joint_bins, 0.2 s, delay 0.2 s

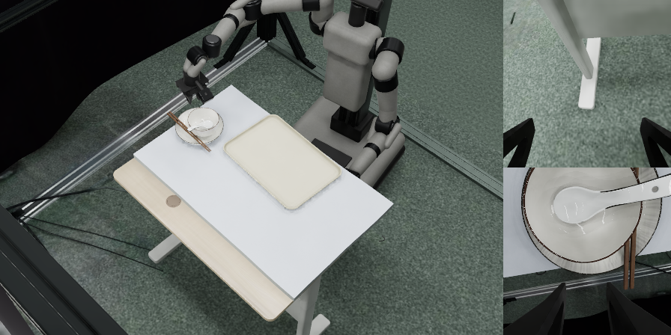R joints -73 47 -45 -75 -16 33 -99, 585 -330 133, 1 0 -100, 95 -32 1, 34. L joints 5 15 0 -99 -1 41 -1, 595 283 -235, 75 13 -65, -3 -97 -23, 89. Torso joints 280. Base. Camera 1738 760 1762, -50 -36 -79, -59 81 0

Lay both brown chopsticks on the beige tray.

128 128 128 128 128 128 128 95 128 128 128 128 128 128 128 253 128 134 133 131
